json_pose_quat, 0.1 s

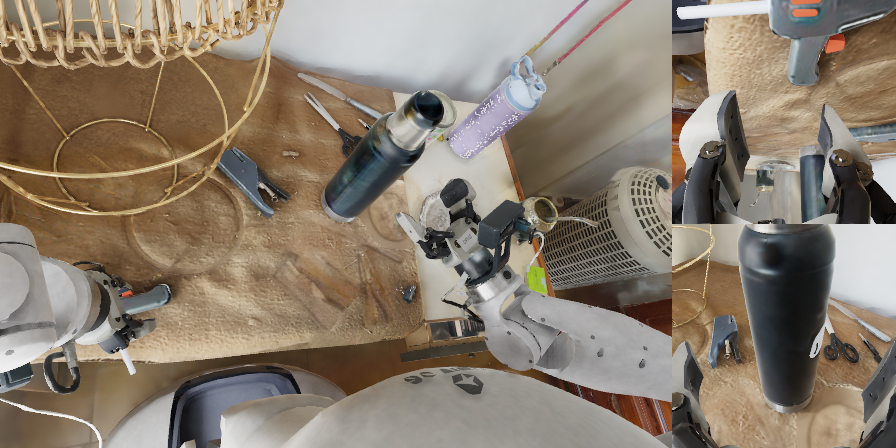R 384 -177 208, 87 50 -1, 50 -87 0, 113. L 261 232 85, 11 -34 -93, 95 31 0, 49. Camera 148 195 705, 33 -38 -86, -13 -92 36
{"right": {"position": [0.384, -0.177, 0.208], "rotation": [0.183, -0.685, -0.182, -0.681], "gripper": 0.113}, "left": {"position": [0.261, 0.232, 0.085], "rotation": [0.146, 0.577, 0.796, -0.109], "gripper": 0.049}}

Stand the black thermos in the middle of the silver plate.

{"right": {"position": [0.385, -0.174, 0.210], "rotation": [0.183, -0.683, -0.185, -0.683]}, "left": {"gripper": 0.050}}
